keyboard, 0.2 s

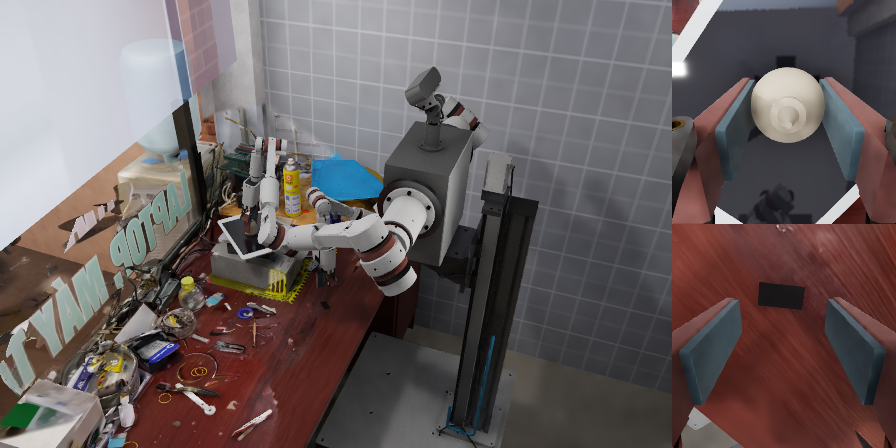R -37 1305 1535, 0 100 0, -54 0 84, 49. L -285 1173 1706, -17 98 7, 39 0 92, 37. Base. Camera 1375, 0 56 83, 100 0 0

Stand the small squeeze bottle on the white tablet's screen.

L> z14
